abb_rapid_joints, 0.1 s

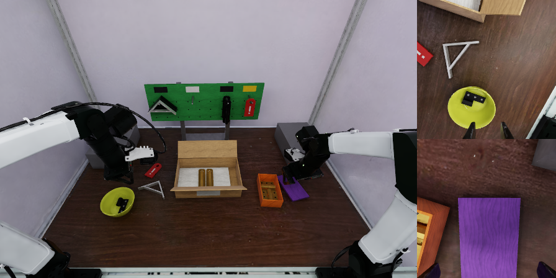R joints 10 95 58 -39 -2 -5, 327 -342 57, 22 6 -97, 26 -97 -1, 92. L joints -31 83 77 -75 6 39, 228 243 188, 8 -16 -98, -95 -32 -2, 24. Camera -162 2 664, 77 0 -63, 0 -100 0
T_ROB_R: MoveAbsJ [9.7,95.3,58.2,-39.3,-2.0,-5.3], vmax, fine, tool0;
T_ROB_R: g_MoveTo 91.7;
T_ROB_L: MoveAbsJ [-31.1,83.2,76.9,-74.6,5.8,39.3], vmax, fine, tool0;
T_ROB_L: g_MoveTo 23.9;

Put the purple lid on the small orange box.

T_ROB_R: MoveAbsJ [9.8,97.5,56.1,-35.3,-1.5,-4.9], vmax, fine, tool0;
T_ROB_R: g_MoveTo 91.6;
T_ROB_L: g_MoveTo 24.0;
